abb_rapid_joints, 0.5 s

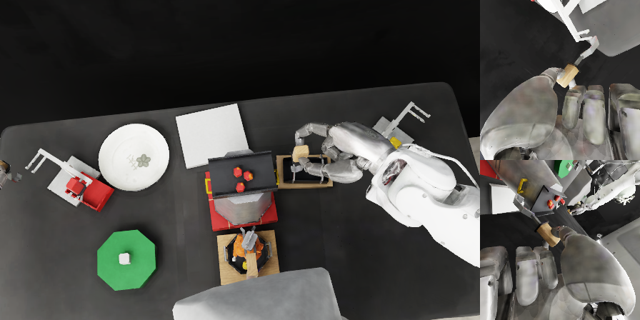R joints 54 -73 31 118 -66 -2 -10, 437 -132 290, 11 79 -61, -99 15 1, 14, tips -38 -84 194, -37 -106 194, -19 -77 100, 0 -79 94, 19 -84 81. L joints 19 -66 73 82 -71 -5 -14, 542 474 203, 64 -46 -62, 56 82 -3, 15, tips -40 86 193, -39 109 194, -17 76 101, 2 78 95, 21 81 85. Camera 181 25 1073, 32 -5 -95, -16 -99 0
T_ROB_R: MoveAbsJ [54.0,-73.1,31.1,117.6,-66.1,-1.8,-9.8], vmax, fine, tool0;
T_ROB_R: g_MoveTo 14.2;
T_ROB_R: Set_thumb [-38.0,-84.1,194.1];
T_ROB_R: Set_index [-37.0,-105.7,194.4];
T_ROB_R: Set_middle [-19.2,-76.5,99.6];
T_ROB_R: Set_ring [-0.4,-78.7,93.8];
T_ROB_R: Set_little [19.1,-84.0,81.3];
T_ROB_L: MoveAbsJ [19.2,-65.8,72.9,81.8,-71.4,-4.6,-14.4], vmax, fine, tool0;
T_ROB_L: g_MoveTo 15.0;
T_ROB_L: Set_thumb [-39.8,86.1,193.0];
T_ROB_L: Set_index [-38.8,108.7,194.1];
T_ROB_L: Set_middle [-16.6,76.2,101.4];
T_ROB_L: Set_ring [1.7,78.0,94.5];
T_ROB_L: Set_little [21.4,81.1,85.0];

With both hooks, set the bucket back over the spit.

T_ROB_R: MoveAbsJ [45.2,-71.7,41.0,109.5,-67.0,-3.3,-9.8], vmax, fine, tool0;
T_ROB_R: g_MoveTo 0.0;
T_ROB_R: Set_thumb [-38.1,-83.9,194.2];
T_ROB_R: Set_index [-37.1,-105.9,194.5];
T_ROB_L: MoveAbsJ [19.2,-65.8,72.9,81.8,-71.5,-4.6,-14.4], vmax, fine, tool0;
T_ROB_L: g_MoveTo 0.0;
T_ROB_L: Set_thumb [-39.9,85.9,193.2];
T_ROB_L: Set_index [-38.7,108.4,193.9];
T_ROB_L: Set_ring [1.8,77.9,94.6];
